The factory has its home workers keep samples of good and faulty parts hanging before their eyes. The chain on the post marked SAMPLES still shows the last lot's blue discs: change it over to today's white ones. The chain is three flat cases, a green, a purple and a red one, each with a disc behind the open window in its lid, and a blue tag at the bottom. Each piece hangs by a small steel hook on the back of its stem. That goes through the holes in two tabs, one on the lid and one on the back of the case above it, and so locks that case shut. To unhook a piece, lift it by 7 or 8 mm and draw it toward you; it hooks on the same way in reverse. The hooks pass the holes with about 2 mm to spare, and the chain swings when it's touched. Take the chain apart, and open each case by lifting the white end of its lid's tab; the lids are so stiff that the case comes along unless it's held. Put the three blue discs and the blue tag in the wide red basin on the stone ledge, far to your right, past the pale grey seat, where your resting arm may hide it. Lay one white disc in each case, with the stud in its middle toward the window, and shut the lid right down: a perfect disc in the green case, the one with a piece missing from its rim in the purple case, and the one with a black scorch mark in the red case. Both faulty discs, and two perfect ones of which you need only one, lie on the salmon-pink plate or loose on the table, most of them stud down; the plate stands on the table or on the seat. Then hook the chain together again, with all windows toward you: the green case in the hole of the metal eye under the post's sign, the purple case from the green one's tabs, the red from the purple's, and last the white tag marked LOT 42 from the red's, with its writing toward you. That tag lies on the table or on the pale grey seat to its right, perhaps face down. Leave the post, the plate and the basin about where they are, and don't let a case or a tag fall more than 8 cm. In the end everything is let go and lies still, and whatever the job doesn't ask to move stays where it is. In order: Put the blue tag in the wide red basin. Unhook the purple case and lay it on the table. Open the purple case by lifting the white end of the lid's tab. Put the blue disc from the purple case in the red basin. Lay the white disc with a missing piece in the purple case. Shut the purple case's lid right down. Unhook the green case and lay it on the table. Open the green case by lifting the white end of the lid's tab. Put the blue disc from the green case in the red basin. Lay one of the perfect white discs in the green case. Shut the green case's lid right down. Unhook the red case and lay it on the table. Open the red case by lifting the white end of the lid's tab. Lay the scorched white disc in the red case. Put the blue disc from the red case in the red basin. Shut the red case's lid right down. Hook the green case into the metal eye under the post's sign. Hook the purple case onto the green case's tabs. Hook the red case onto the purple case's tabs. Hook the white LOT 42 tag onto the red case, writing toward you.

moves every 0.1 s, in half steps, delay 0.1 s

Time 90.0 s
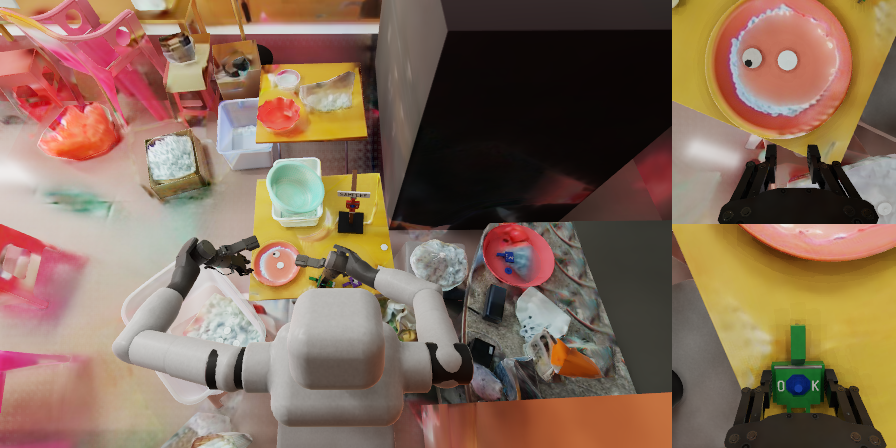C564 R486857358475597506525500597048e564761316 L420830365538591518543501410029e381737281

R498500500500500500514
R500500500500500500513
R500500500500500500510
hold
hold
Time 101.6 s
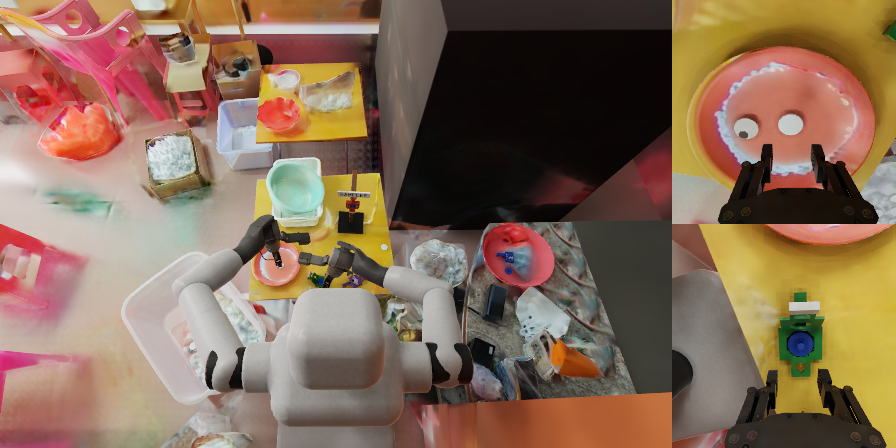C564 R490847356477597505525501597038e572759317 L444846377500600500528500404036e407742316

R498494506 L502506500
R498494504 L500500502
R498496502
hold
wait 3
R478518509500498500480 L504524502
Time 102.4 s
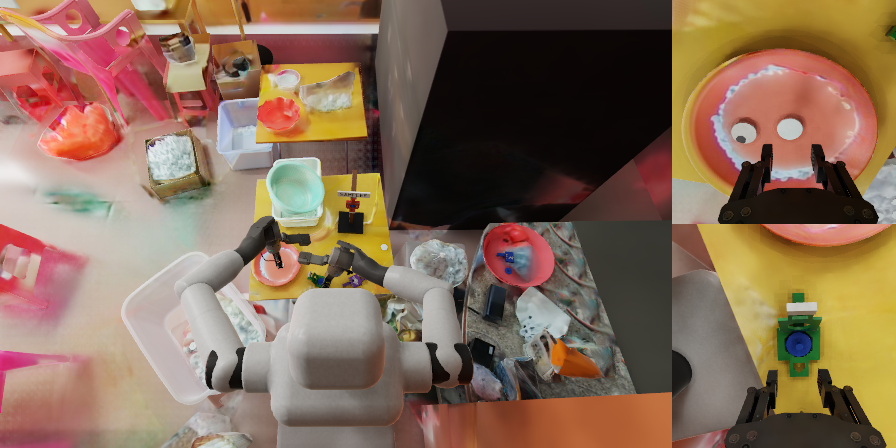C564 R490846356477597506525500597038e570759317 L444847377500600500528500404036e409743316

R461536514498498498480 L508548502
R474528507498498498488 L508536498
R492520506 L504520496
R496520506 L500518500
R492522500 L502522498
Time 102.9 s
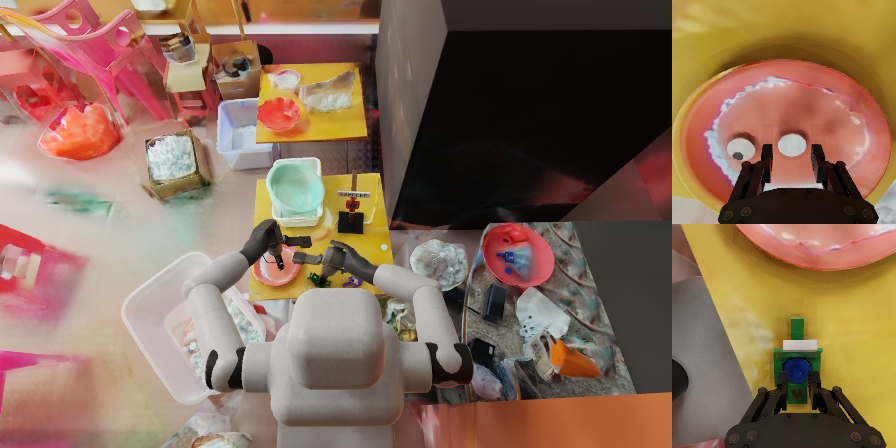C564 R484852359477597505523501597019e563759318 L444854377500600500528500404036e412746317

R498526498 L502520498
R502518498 L502512500
R502508498 L502504500
R500502498500500500487 L502502500500502498485
R500502498500500500487 L502500500500502498485
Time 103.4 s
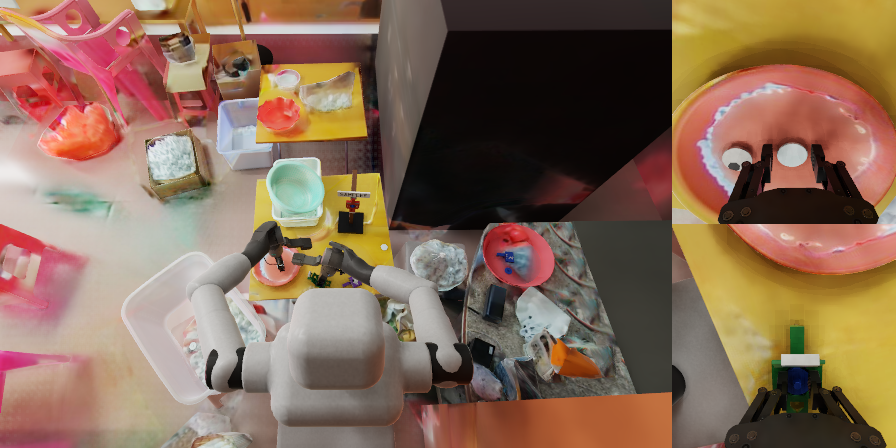C564 R484855359477597505523501597016e561759318 L445857377500600500527500404034e414747317

R500502498500500500493 L500500498500500500490
L500500498500500500495
L500500500500500500495
L500502500500500500495
R500500500500500500506 L500502500500500500505
L502500498
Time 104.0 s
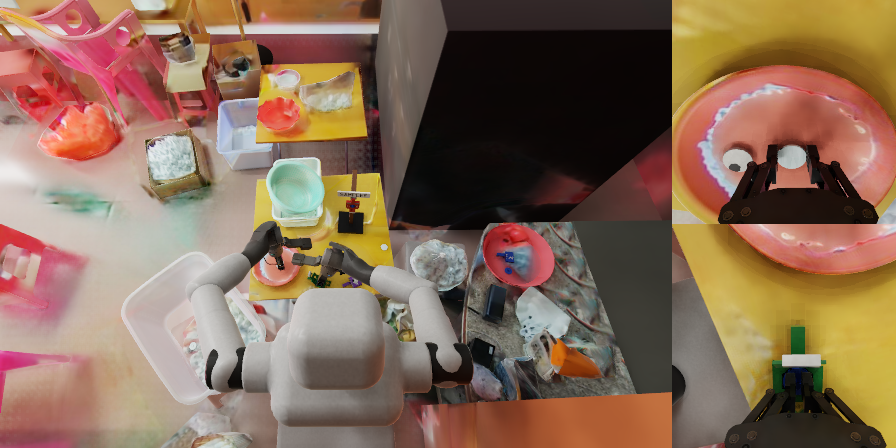C564 R484855359477597505523501597006e561759317 L444857377500600500527500404027e414747317

R500496500 L502496498
R500490500 L502490500
R506468500 L500462500
R510446501 L500436502
R504458506 L500454504
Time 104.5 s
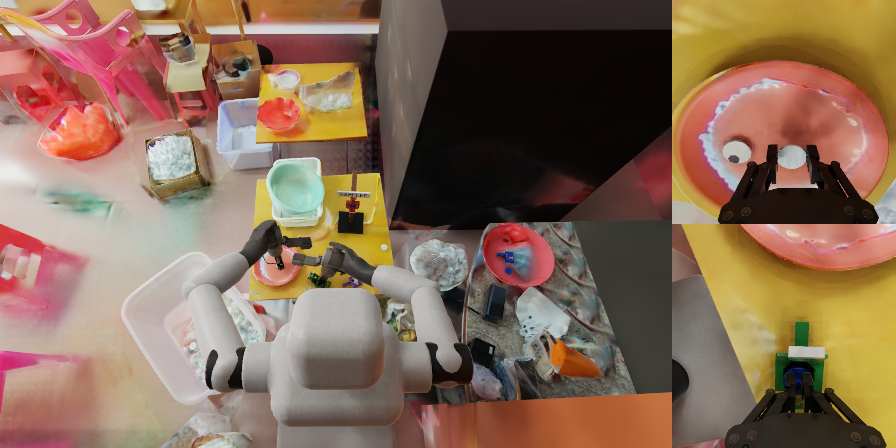C564 R485852358478597504523501597006e562759318 L445852377500600500527500404027e412746317

R498482504 L502484504
hold
hold
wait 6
R508480498 L502464500
R518458497 L502430500
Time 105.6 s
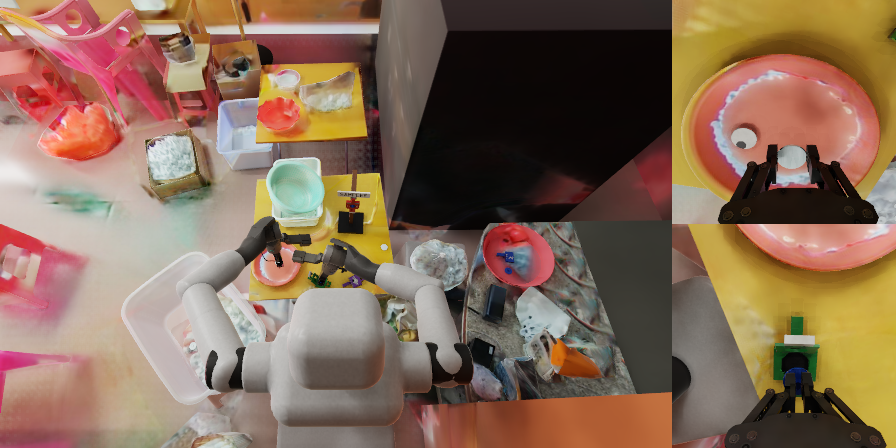C564 R486847358478597504523501597006e567757319 L445846376500600499527499404027e408742317

R528448498 L498446508
R534448498 L498482506
R552464503506502496500
R564476506510502493500
R593486507510502491500
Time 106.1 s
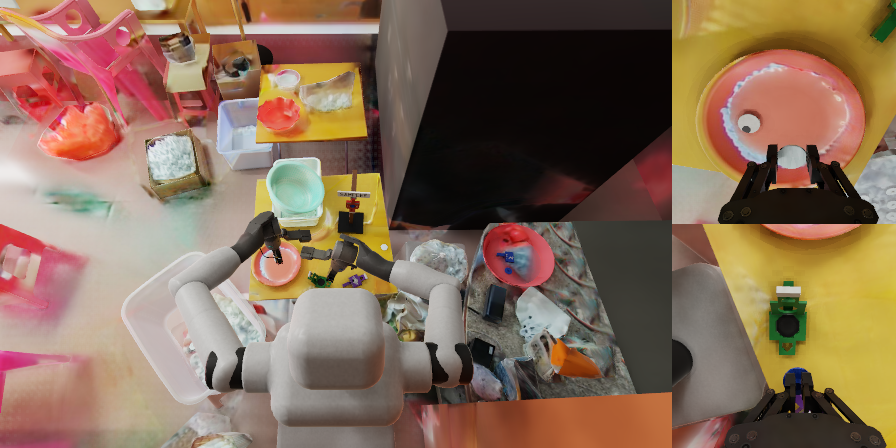C564 R496836358479598507524498597006e578754318 L445839377500600500527500404027e405739316

R615490508511502489500
R627486511513504487500
R623482509513502489500
R621472509511502489500
R621466509509502487500
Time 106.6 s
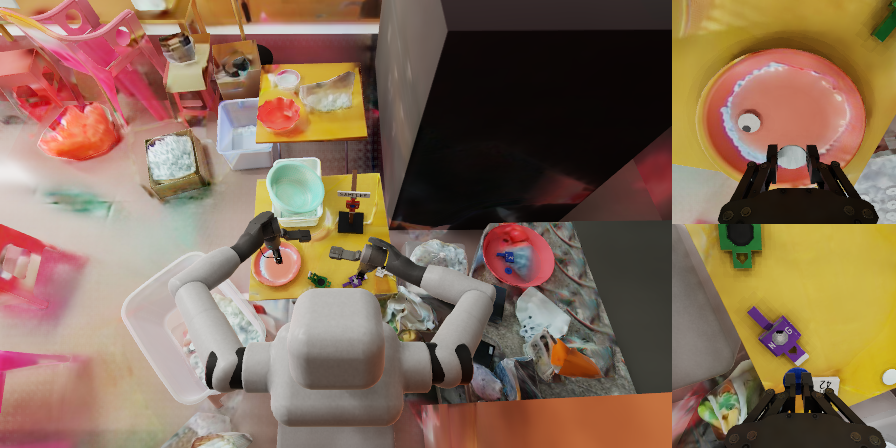C564 R529831361490598518527485595006e601745311 L445839377500600500527500404027e405739316

R615454510507500488500
R613448510507500488500
R611440510507500488500
R611438508505500488500
R613442512507500488500
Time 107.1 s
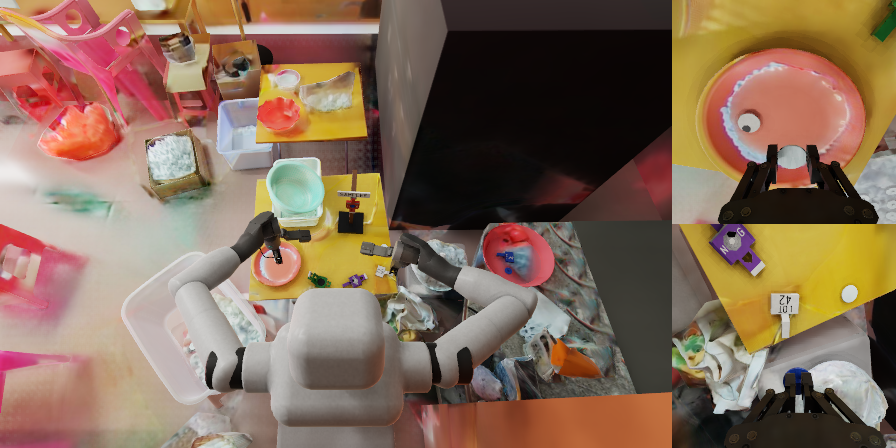C564 R556819363500597524525477594006e616732303 L445839377500600500527500404027e405739316

R617450512507500488500
R621464507503502486500
R623472509501502484500
R627484511499502484500
R631492511499502484500
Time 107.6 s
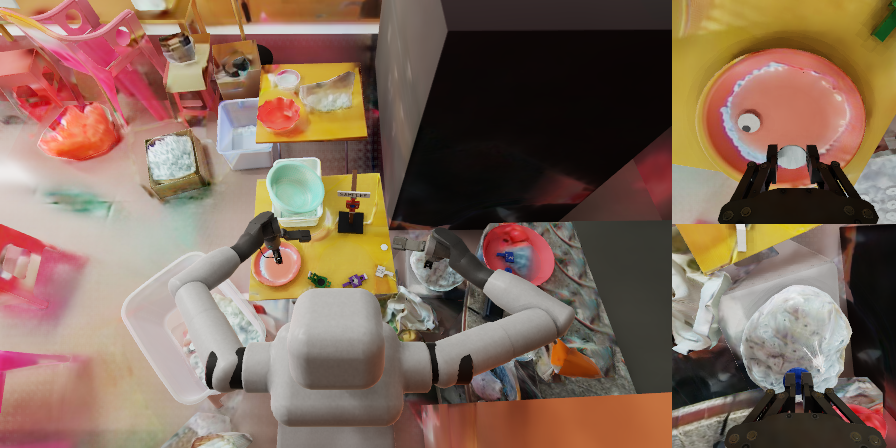C564 R586808366512595527522471593006e625719292 L445839377500600500527500404027e405739316

R633504509499504484500
R631510509499504486500
R631518507495504486500
R631524507493504484500
R631532507493504486500
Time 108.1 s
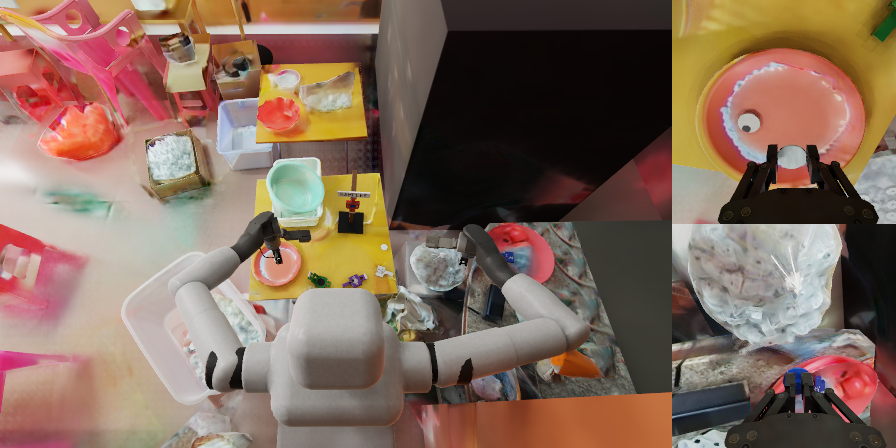C564 R623810370526593525519470593006e628716286 L445839377500600500527500404027e405739316

R626538505491504486500e493524512
R622542503489506487500e489530521
R612544506491506488500
R596538505493504488500
R580536502493502490500
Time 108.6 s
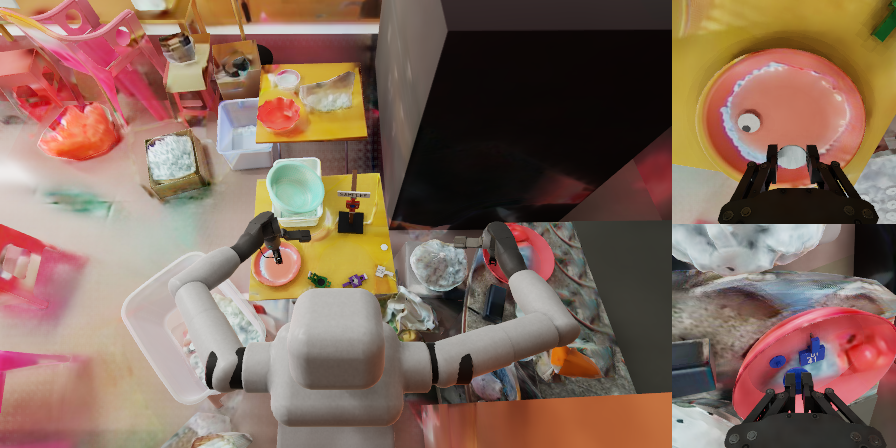C564 R652819372536591518520474595006e625721290 L445839377500600500527500404027e405739316

R554540499496502494500
R540542498
R526556497
R520568495
R514556493
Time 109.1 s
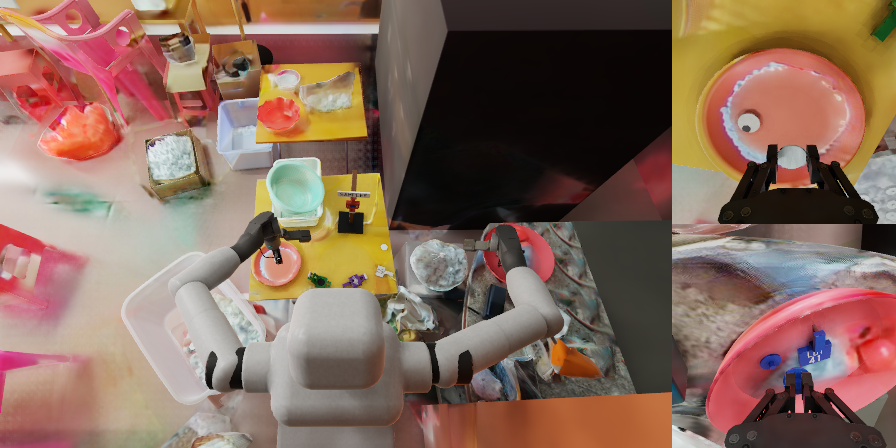C564 R660829373539591517520474595006e622726296 L445839377500600500527500404027e405739316

R510538493
R506518496
R502510496
R500504498
R500504498
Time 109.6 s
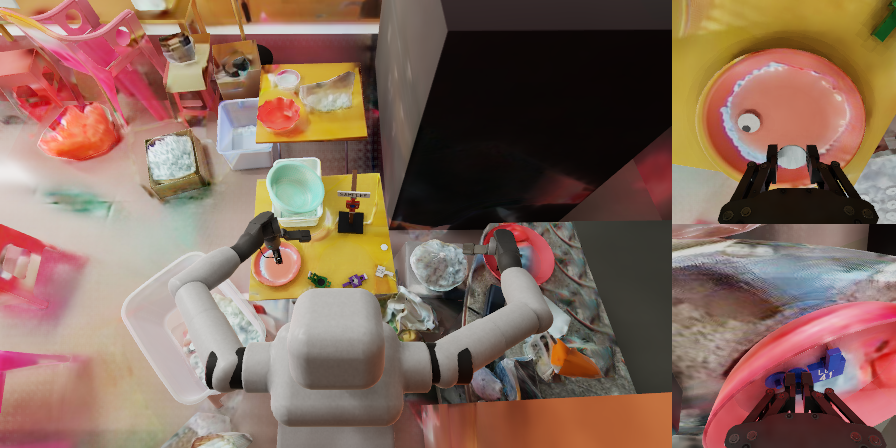C564 R662836372539591516520475595006e619730299 L445839377500600500527500404027e405739316

R500504498
R500504498
R500504498
R500504498
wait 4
R500500500498500500514 L516486497501504488500
R498500500498500500511 L530472494505510474500
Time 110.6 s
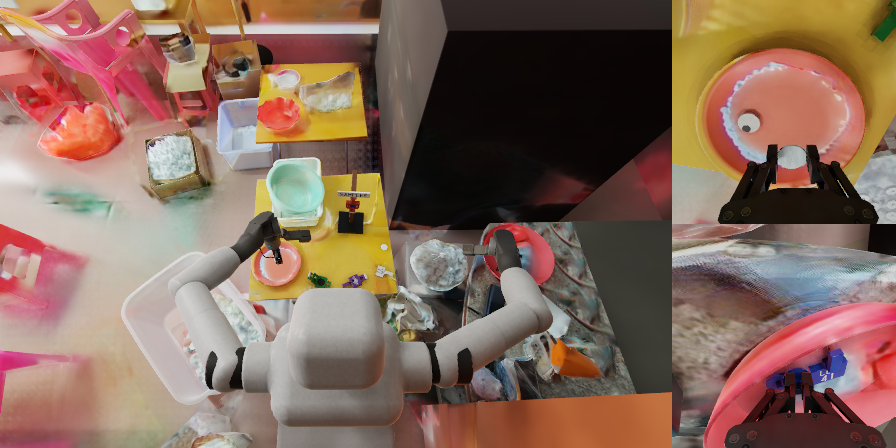C564 R662836372539591516520475595008e620730298 L445839377502600500526500404027e404739316

R494474500500500498507 L544456494508514460500
R490450501 L553446489509516451500
R476428503 L557442489511518449500
R462416504500500502500 L555444489511518449500
R432428506499506520500 L555446489511518447500
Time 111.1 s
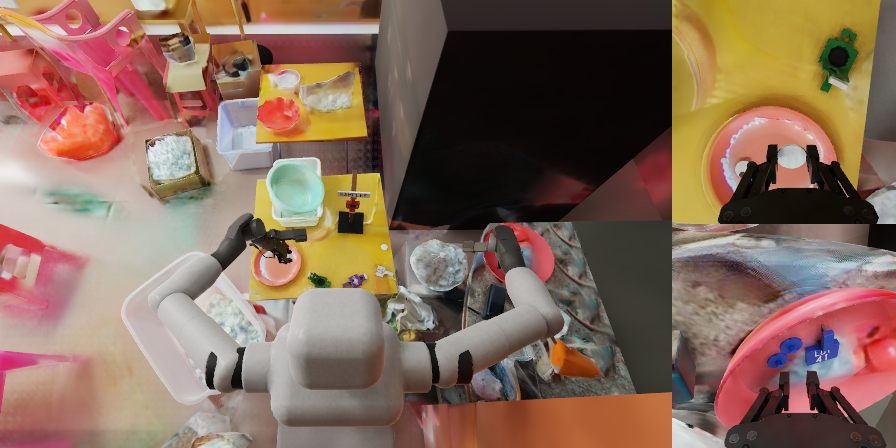C564 R658824371540591514520477595016e623724295 L461825374546589504509500400027e394738306

R412442507498514534500 L555446489509518447500
R394448508496516540500 L551448489513512451500
R382452507494518544500 L552446491519506451500
R376458505495520546500 L551446487521502451500e492532458
R374462505495520546500 L555448487521498451500e498538458
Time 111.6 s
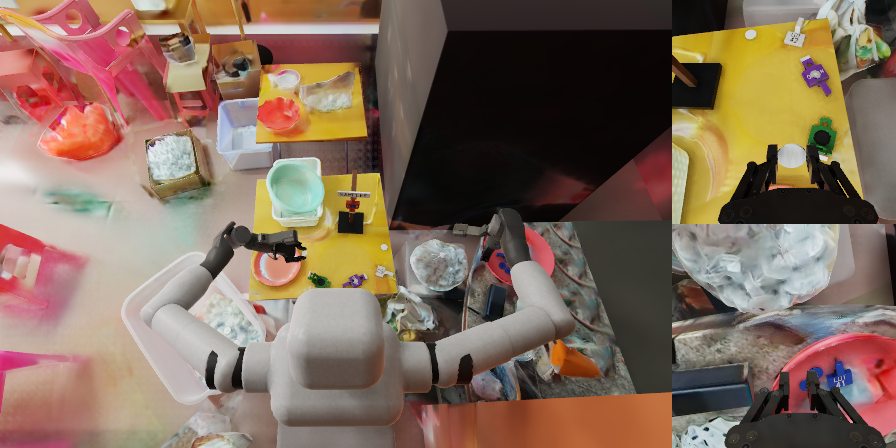C564 R633814370508600505539492592016e624720293 L474812372579561508501512401027e391741299

R370470503491518547500 L555446487521496449500
R370478501487520549500 L555446485523498449500
R372486501485520549500 L553450487521498453500
R376488499485520549500 L549456487520498455500
R374486499485520549500 L540468494516498465500
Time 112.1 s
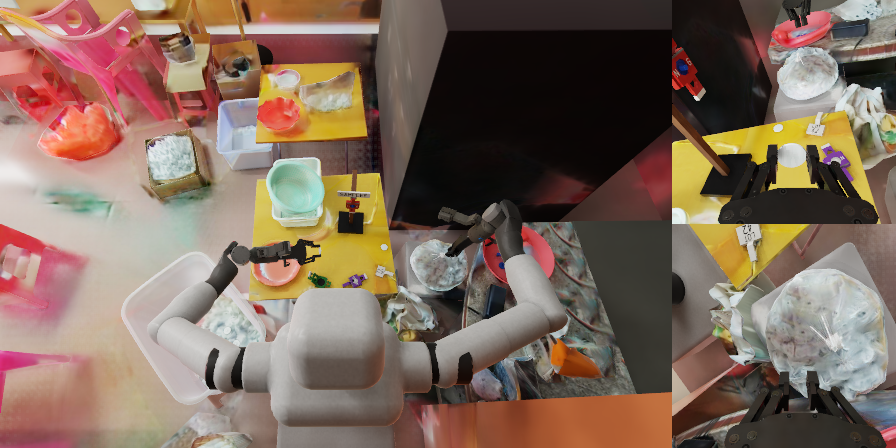C564 R598807370464593497552523582016e622723297 L489797368597517517512530405027e393751292

R376484497483520549500 L530482496511498473500
R374480497481518551500 L532486504505498486500
R374478497481518551500 L540492506
R376478497481518551500 L536490506
R376476497481518549500 L532492506
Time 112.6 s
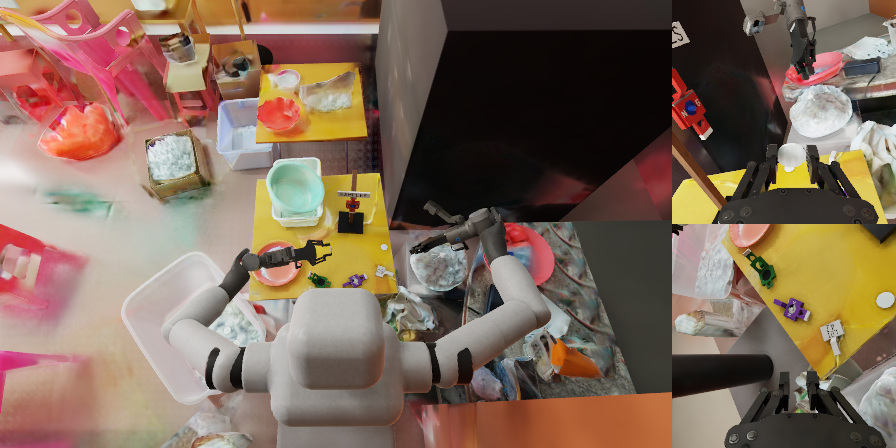C564 R564802370424565493546560566016e618731300 L498793368598501519518534408027e399757293

R378476497479518549500 L518496505
R376474495477516551500 L508498502
R378476495477516551500
R382476497479516551500
R396480496480514543500
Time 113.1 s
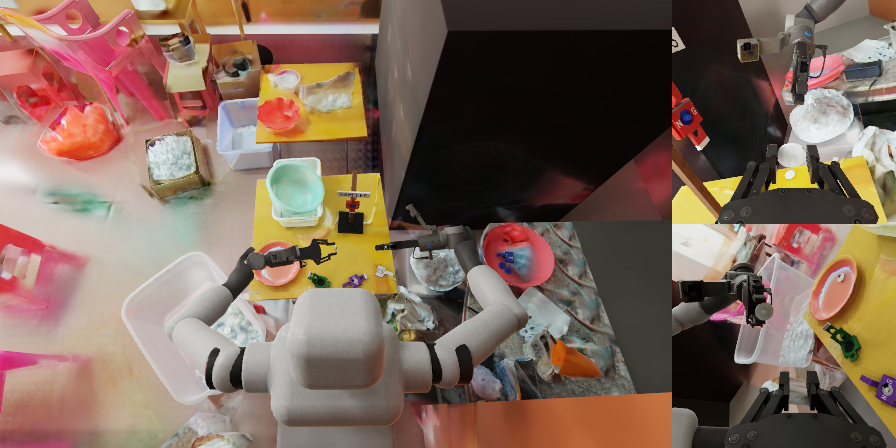C564 R531795369403522499519587545016e610745301 L501792368598500519518534408027e400758294

R410484495482512537500
R430486496489508527500e465548484
R442494493495504514500e471538486
R458494496498504506500
R466496496
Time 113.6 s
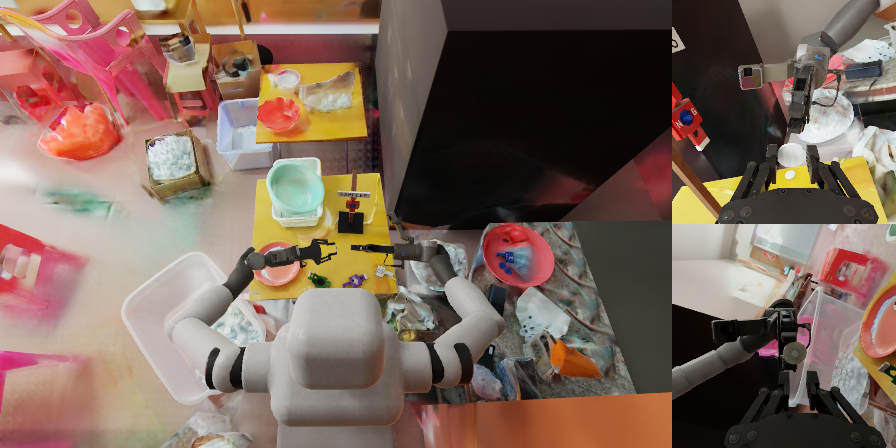C564 R511792368400499506501594534016e602757298 L501792369598500519518534408027e400758294

R482496497
R494494498
R500496502
R502496502
R502496502
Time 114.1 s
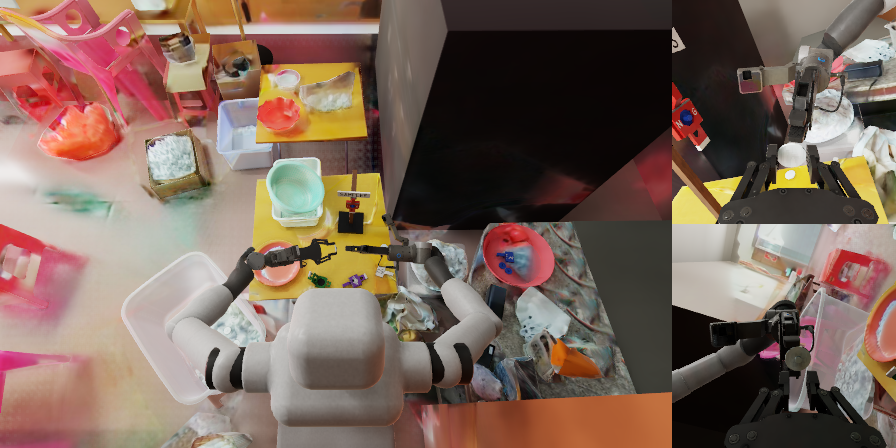C564 R508792368400498507501594534016e600758298 L501792369598500519518534408027e400758294

R502496502
R502498502
R502498502
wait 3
R496498504
R492498508
R490498509
R490500507
R488500507
R488500507
R488500505
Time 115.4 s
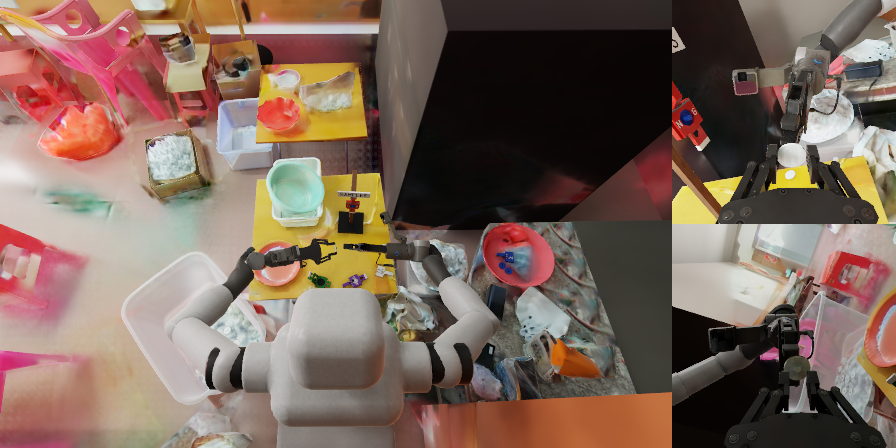C564 R506792369400498507500594535016e599759299 L501792369598500519518534408027e400758294

R488502503
R488500501
R488500499
R486500499
R486500497
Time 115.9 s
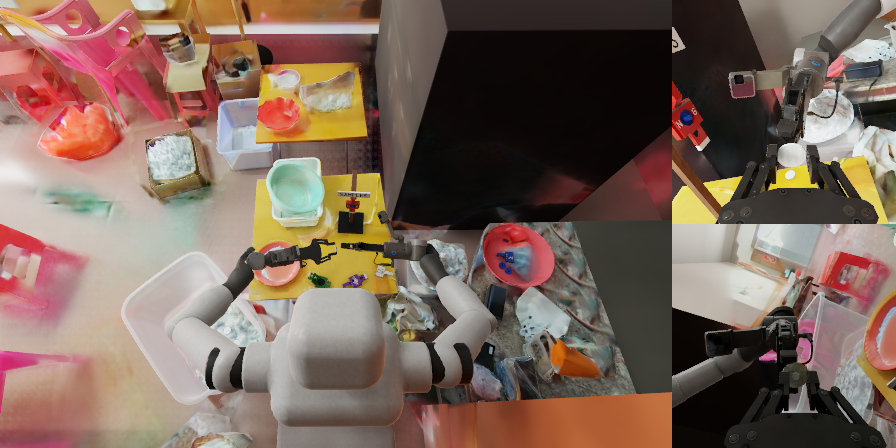C564 R503792370400498507501594535016e597759300 L501792369598500519518534408027e400758294

R490500497
R492500496
R492500496
R492498498
R494498498
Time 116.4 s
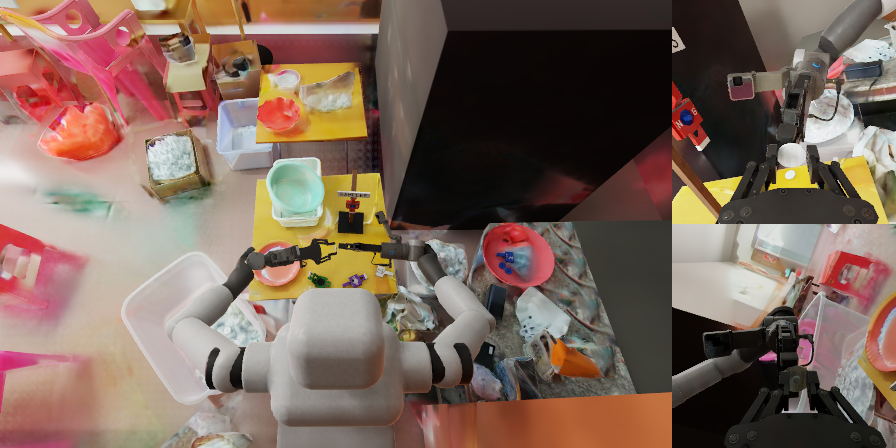C564 R502792370400498507501594535016e597760300 L501792369598500519518534408027e400758294

R494500498
R492500498
R492500498
R494500498
R494500496
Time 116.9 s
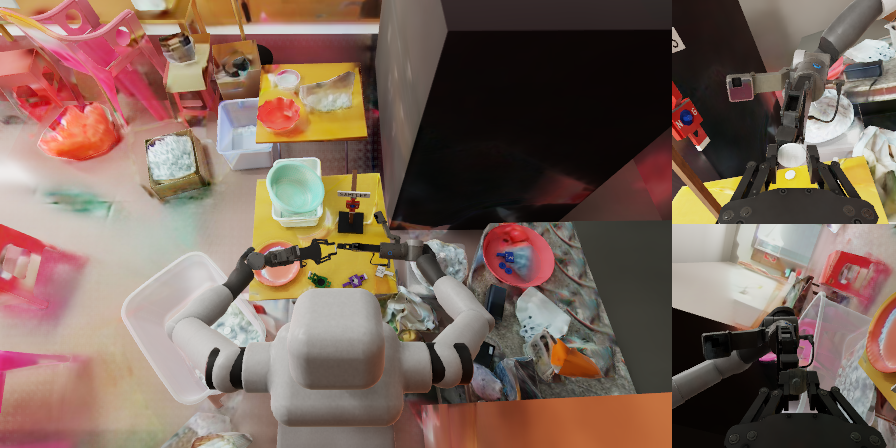C564 R501792370400498507501594535017e596760300 L501792369598500519518534408027e400758294

R494500496
R494498498
R492498498
R490498497
R500500500
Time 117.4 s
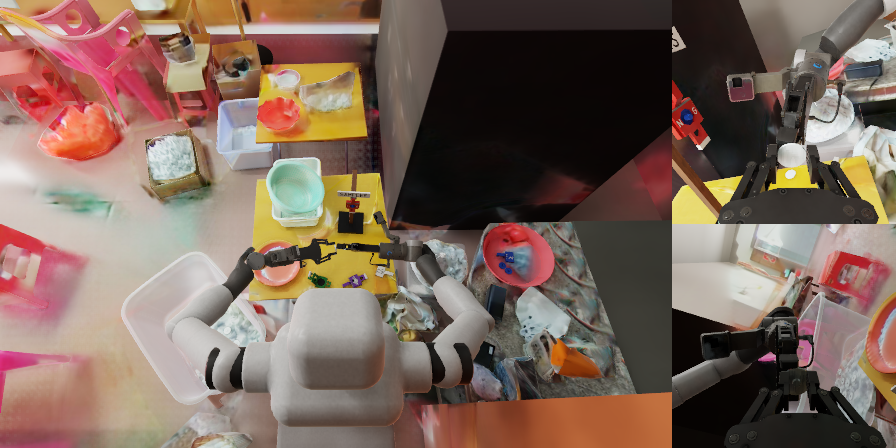C564 R500792370400499507501594535017e596760300 L501792369598500519518534408027e400758294

hold
hold
hold
R496500498500500498494
R494500498500500498494
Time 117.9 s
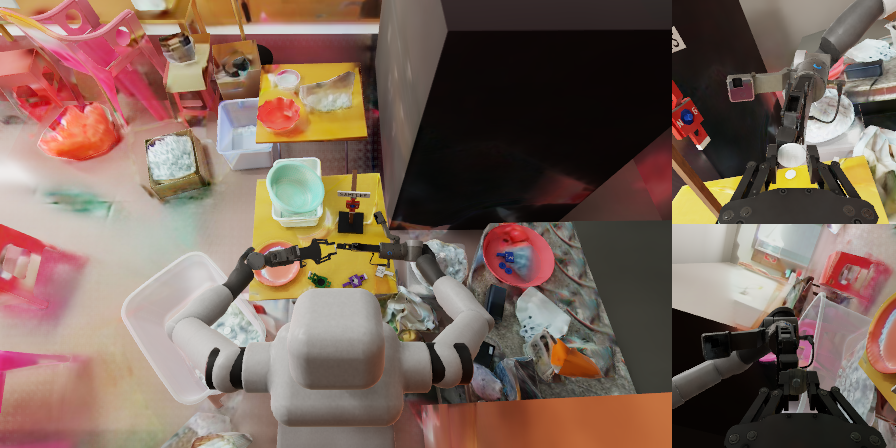C564 R500792370400498507501594535016e596760300 L501792369598500519518534408027e400758294

R496500498
R496502498
R496500498500500500495
R496500498500500500495
hold
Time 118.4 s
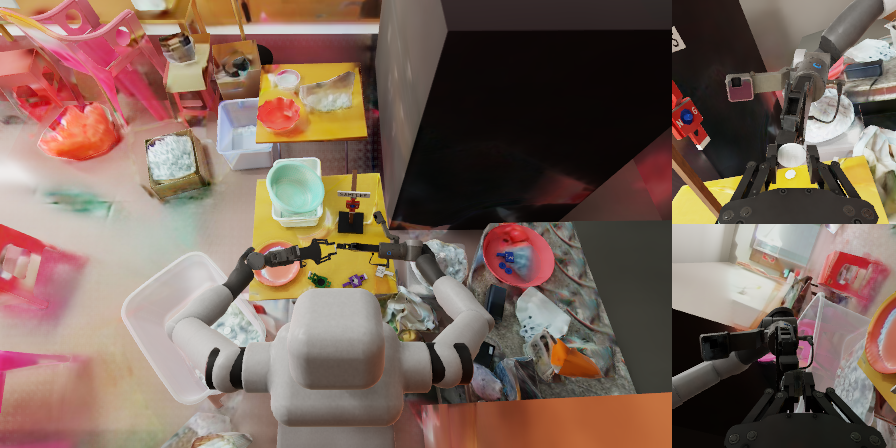C564 R500792370400499507501594535006e596760300 L501792369598500519518534408027e400758294

hold
hold
hold
R498502500500500500506
hold
R500500498
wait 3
L500498500500500500514
L500498500500500500509
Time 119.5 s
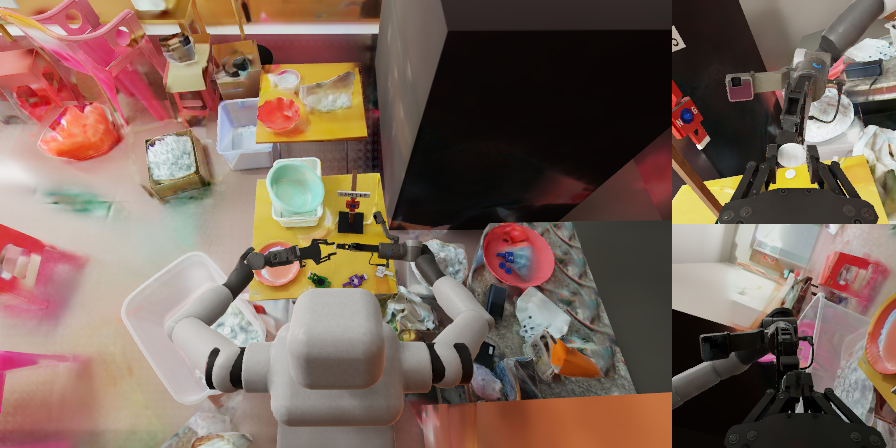C564 R499792370400499507501594535006e596760300 L501792369598500519518534408031e400758294

L498500502500500500505
L498502502
L496502502
L496504502
R516500503 L476506499
R530500506 L458506496
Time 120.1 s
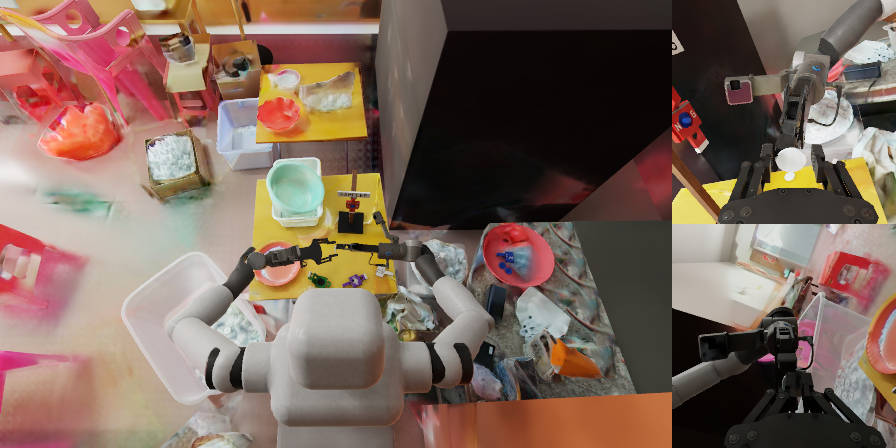C564 R500792369400499507501594535006e596760300 L501791368598500518517534408037e400757294

R531502508 L444524497497500510500
R518502505 L444536497493502516500
R506504498502498498500 L430558498488504529500
R502508496506496494500 L416578497484506539500
R485520487511492487500 L404588495482506545500
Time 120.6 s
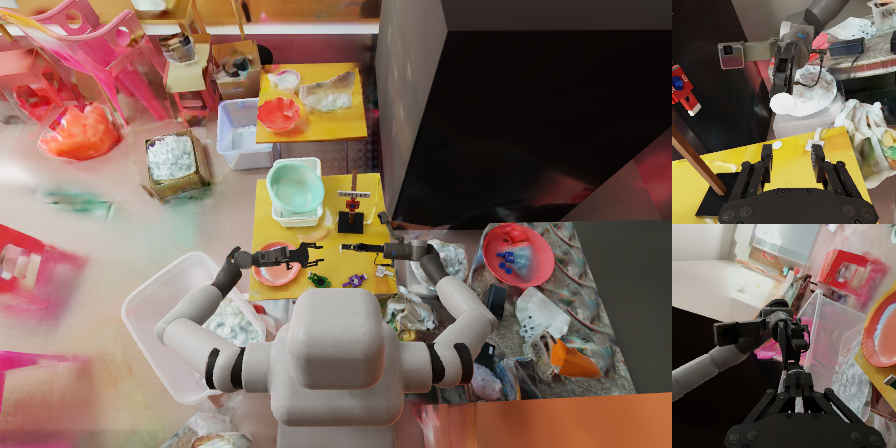C564 R504794369400501505503593536006e597759300 L486803366597519513507529405037e395752293

R471532478515488481500 L400592496483506547500
R448550459523480473500 L398592496481504547500
R435562448528474466500 L400592496479502547500
R429564444528472464500 L404586495478500543500e503496510
R429564446530472462500 L410578497480498539500e507500512
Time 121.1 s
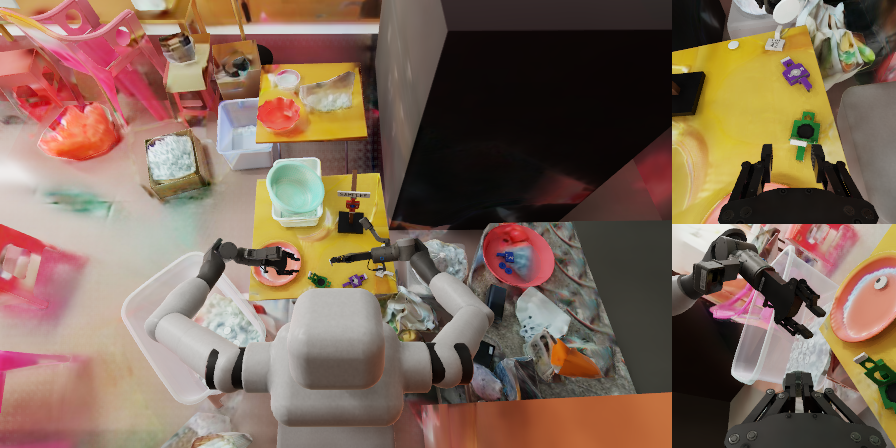C564 R492809359405529491519581556006e594759304 L461826363581559501493510401037e392747295

R441558455528476466500e469508516 L430562498484496531500
R456550464523478473500e469510514 L444550497487498525500
R477542483520482471500 L462532498493500516500
R490532495522482467500 L476520499495500510500
R498526506528482462500 L486510501
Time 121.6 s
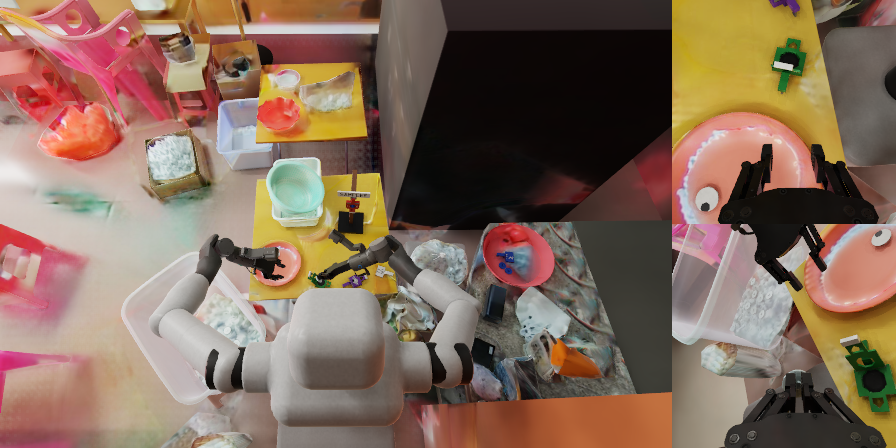C564 R484823351419557483527561575006e588759308 L450837362569572495493500400037e394747298

R502526506530482458500 L490504503
R507526510530480458500 L492502500
R509526514530480458500 L494502500
R513530517530480456500 L494502500e494488504
R513530515530480456500 L494502500e494486506
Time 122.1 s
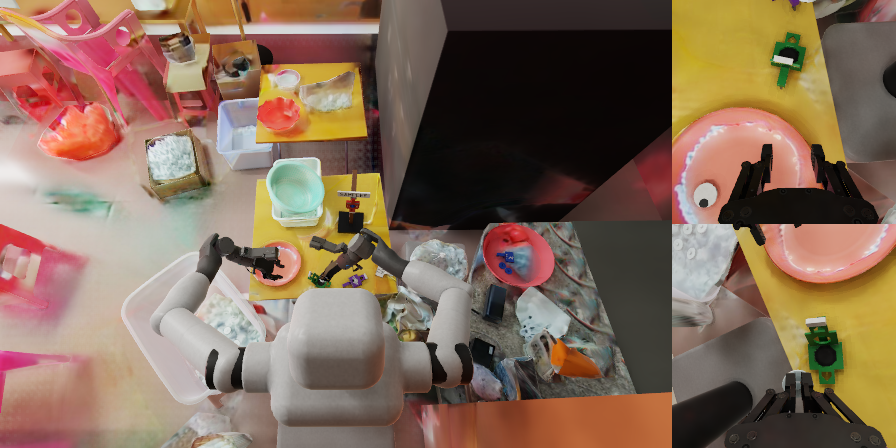C564 R487833354455589493530523593006e581754317 L450838362568573494493499400037e394747299

R509526514526482461500 L490502501
R504524508522484467500 L490502501
R502536508513492481500 L492502500
R500550506504498494500 L492502502
R502548506 L492500502
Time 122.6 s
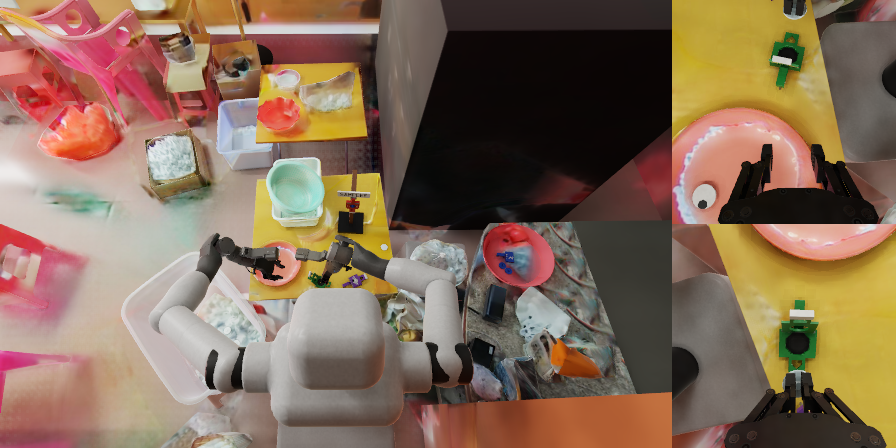C564 R489842357477597505523501597006e572753322 L450838362568573494493499400037e394746300

R498536500 L492500500
R498516500 L494500500
R500506500 L494502500
L494502500
L494502500
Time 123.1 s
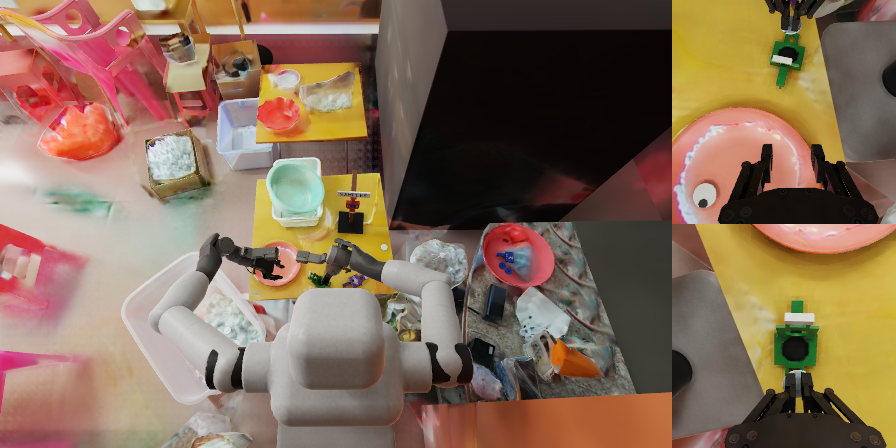C564 R489846357477597505524501597006e570754321 L449838362568573494493499400037e394746300

L494502500
L494502500
L494502500
L494502500
L494502500
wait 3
R490514501500502500500
R482526503500504502500
R482526501
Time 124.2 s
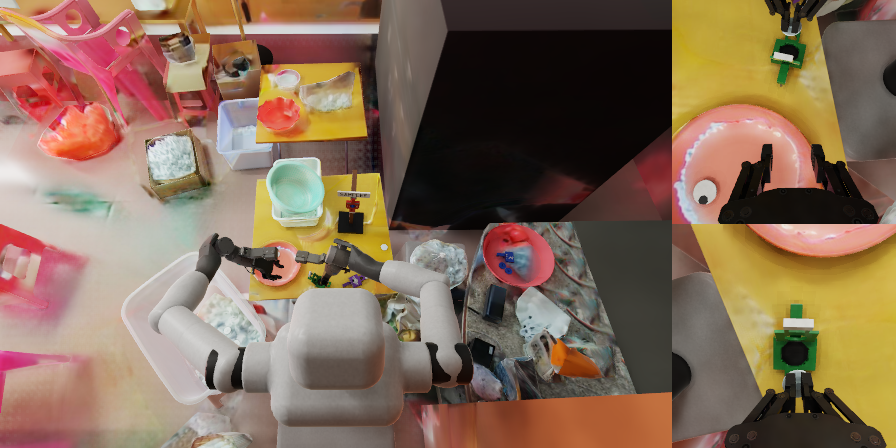C564 R487848358477597505524501597006e568755321 L449838362568573494493499400037e394746300

R492514502
R494510504500504500500
R492514504
R492514502
R492510502500502500500
